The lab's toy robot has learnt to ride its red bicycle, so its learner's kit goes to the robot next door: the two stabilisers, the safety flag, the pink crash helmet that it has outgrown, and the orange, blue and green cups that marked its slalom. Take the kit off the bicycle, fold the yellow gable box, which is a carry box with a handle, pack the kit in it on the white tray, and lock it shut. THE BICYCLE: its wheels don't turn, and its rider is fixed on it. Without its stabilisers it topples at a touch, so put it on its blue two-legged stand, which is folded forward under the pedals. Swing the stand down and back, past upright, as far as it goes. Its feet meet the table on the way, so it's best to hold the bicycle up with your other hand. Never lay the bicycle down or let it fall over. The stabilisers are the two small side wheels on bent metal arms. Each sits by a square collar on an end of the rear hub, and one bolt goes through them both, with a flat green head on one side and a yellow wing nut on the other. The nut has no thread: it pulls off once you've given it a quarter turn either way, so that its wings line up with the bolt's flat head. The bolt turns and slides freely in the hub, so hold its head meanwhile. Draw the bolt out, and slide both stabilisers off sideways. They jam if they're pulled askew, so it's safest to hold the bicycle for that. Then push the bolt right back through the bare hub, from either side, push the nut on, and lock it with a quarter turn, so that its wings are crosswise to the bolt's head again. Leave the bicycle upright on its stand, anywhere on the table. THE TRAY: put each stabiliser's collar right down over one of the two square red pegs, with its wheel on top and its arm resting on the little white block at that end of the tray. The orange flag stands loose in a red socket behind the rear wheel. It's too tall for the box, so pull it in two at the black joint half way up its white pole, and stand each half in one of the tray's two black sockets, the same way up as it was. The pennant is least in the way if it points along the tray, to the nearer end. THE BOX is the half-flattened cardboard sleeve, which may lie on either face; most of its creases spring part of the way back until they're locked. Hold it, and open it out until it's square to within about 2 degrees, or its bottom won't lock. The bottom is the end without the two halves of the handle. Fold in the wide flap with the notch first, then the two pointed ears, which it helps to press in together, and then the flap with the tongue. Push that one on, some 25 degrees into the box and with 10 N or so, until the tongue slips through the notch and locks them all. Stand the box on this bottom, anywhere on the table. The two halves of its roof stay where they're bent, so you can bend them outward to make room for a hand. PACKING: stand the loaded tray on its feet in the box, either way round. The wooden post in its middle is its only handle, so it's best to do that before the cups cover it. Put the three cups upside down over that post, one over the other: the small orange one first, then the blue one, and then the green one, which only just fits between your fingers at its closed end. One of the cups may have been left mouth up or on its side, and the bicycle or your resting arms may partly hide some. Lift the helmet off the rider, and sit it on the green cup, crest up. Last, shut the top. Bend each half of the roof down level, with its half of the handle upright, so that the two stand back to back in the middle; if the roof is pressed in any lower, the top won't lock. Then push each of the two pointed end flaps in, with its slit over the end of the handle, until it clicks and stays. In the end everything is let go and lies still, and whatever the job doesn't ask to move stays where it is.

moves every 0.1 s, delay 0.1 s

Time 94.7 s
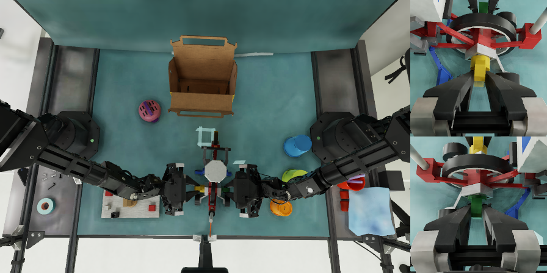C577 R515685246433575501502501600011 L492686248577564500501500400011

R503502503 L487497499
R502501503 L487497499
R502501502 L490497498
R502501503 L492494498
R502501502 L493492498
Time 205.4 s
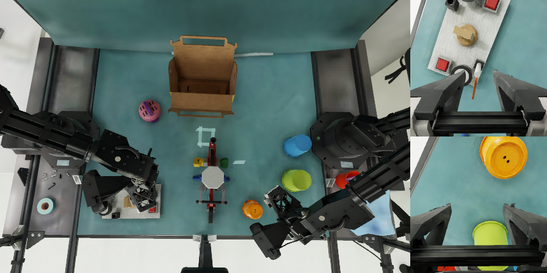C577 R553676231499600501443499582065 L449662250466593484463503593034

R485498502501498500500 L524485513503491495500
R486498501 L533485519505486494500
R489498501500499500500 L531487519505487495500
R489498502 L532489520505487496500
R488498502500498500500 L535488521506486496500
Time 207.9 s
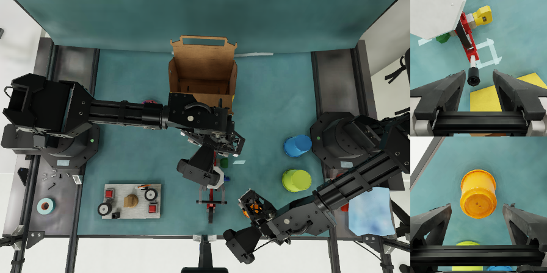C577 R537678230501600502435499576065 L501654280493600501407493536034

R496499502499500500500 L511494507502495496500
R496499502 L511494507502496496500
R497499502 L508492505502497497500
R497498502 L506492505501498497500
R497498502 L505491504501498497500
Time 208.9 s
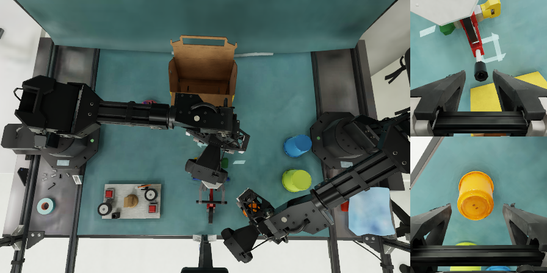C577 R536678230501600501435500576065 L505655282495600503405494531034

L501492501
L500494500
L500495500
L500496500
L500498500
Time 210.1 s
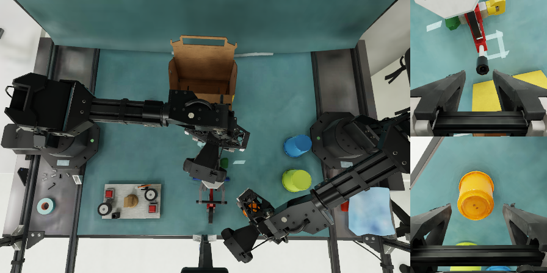C577 R536678230501600501435500576065 L505652282501600502404500529034

L496517501
L496526500
L497524501
L497517501
L496514501
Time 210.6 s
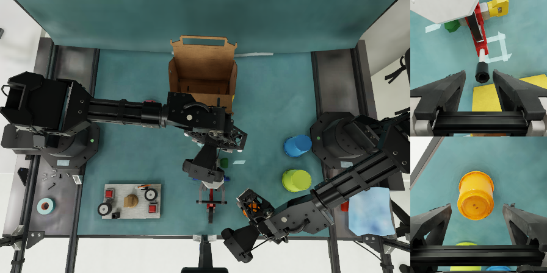C577 R536678230501600501435500576065 L505657283502600502404501529034

L496512501
L497510501
L497508501
L497508501
L497508501500500503466
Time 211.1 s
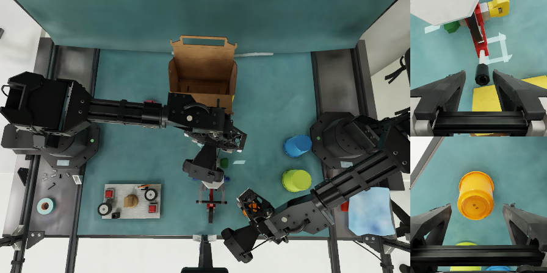C577 R536678230501600501435500576065 L505658283502600502404501529034

L497508501500500503466
L497508501500500502480
L498508500500500502484
L498507500500500502484
L498505498500500502484
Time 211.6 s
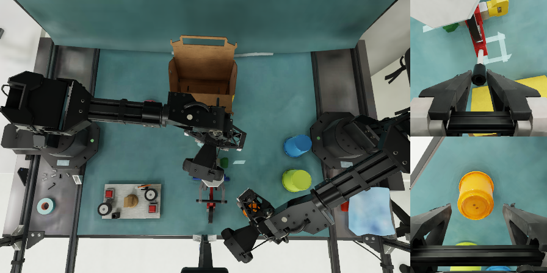C577 R536678230501600501435500576065 L505659283502600502404501529017

L498497498
L499490498
L501480498
L503471498
L504475499
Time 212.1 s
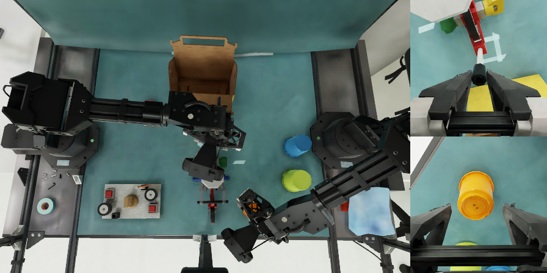C577 R536678230501600501435500576065 L503655283498600502404497528017

L504485499
L504491499500501497490
L504493499500501497490
L504493499500500497490
L504493499
L504493499
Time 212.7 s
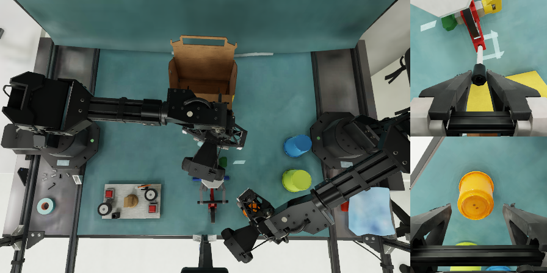C577 R536678230501600501435500576065 L503653283498600503404497528017

L503495498
L501496499
L501497499
L500497499
L500497499
L500498499
L500498499
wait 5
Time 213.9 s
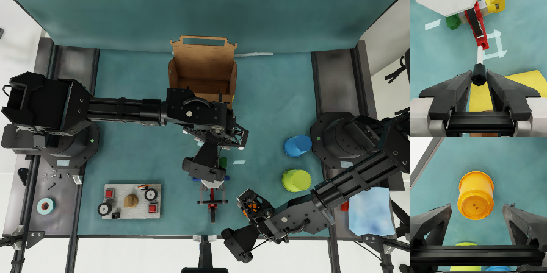C577 R536678230501600501435500576065 L504652283499600502404499529017

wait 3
L488498492501503501490
L476495484501506502490
L466494476501509503490
L473498481501507504490
L474502480500507504490
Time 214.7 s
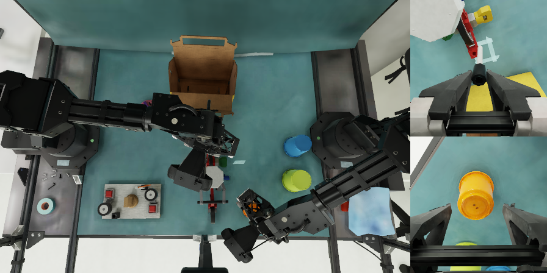C577 R536678230501600501435500576065 L496648276499600503406498535017

L471505479500508503490
L467505475500509503490
L475505478500507503490
L476508477500508503490
L474510477500508503490
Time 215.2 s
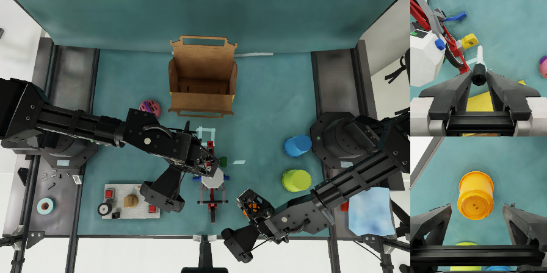C577 R536678230501600501435500576065 L486647268498600504410496544017

L470510473500509503490
L476509478500507502490
L476510477500507502490
L473511477500507502490
L470512474500509502490
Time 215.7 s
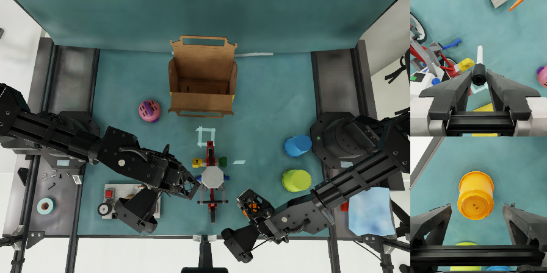C577 R536678230501600501435500576065 L475648256498600503416497555017

L476511477500507502490
L475511478499507502490
L472512478499507502490
L468511475499509502490
L474510479500507502490
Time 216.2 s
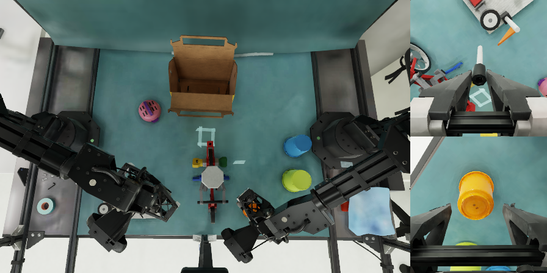C577 R536678230501600501435500576065 L464649245500600501424500565017

L473512481500507502490
L471513481500507502490
L466513478500508502490
L473512482500507502490
L472513482500507502490
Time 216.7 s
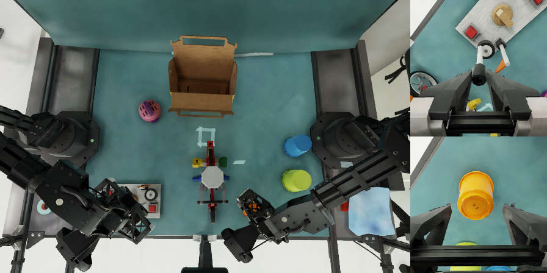C577 R536678230501600501435500576065 L451649235501600498432502574017

L470514483500507502490
L464514480500509502490
L471513484500508502490
L471513487501507502490
L472515489502506502490
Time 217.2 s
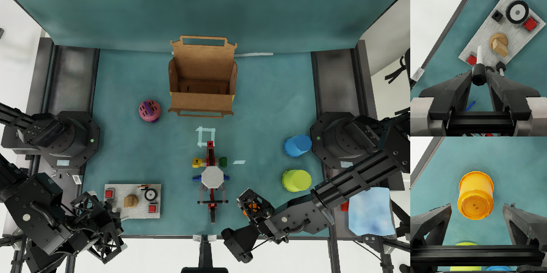C577 R536678230501600501435500576065 L439650228502600495441505580017

L471515488502506502490
L474514489502507502490
L479513492502505502490
L488513497502502502490
L490513498503502502490
